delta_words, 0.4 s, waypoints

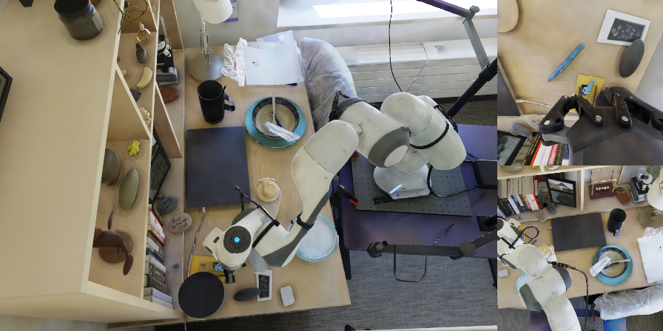R -67 1172 209, -12 99 -2, 12 0 -99, 58. Camera 1231, 1 89 45, 100 -1 0

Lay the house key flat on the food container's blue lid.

R right 4 down 47 near 5 ccw 1 close 31
